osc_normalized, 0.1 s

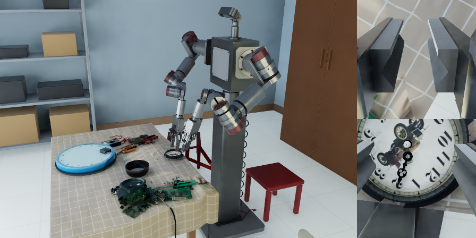R 295 -51 59, 16 2 -99, 11 -99 0, 55. L 302 153 147, 18 -28 -94, -87 -50 -1, 17. Camera 895 1676 916, -32 -88 -34, -94 34 0

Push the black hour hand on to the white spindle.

[0.007, 0.011, -0.004, 0.000, 0.000, 0.000, 0.48, 0.000, 0.000, 0.000, 0.000, 0.000, 0.000, 0.55]
